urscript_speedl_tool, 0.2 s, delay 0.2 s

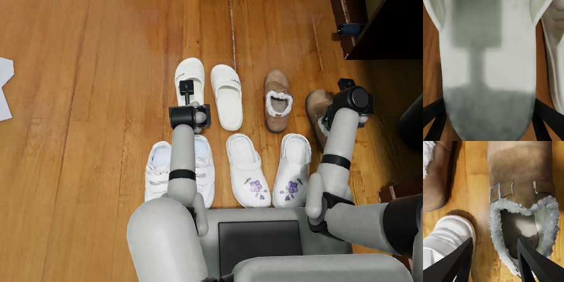R 387 868 427, -17 95 24, 99 17 2, 45. L -53 922 473, 3 87 49, 100 -7 6, 82. Camera 988, 1 92 38, 100 -1 0

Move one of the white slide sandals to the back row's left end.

speedl(in_tool([0.000, 0.000, 0.000, 0.00, 0.00, 0.00]), a=5) # right
rq_move(125) # right
speedl(in_tool([-0.018, -0.214, 0.047, 0.16, -0.04, 0.10]), a=5) # left
rq_move(136) # left
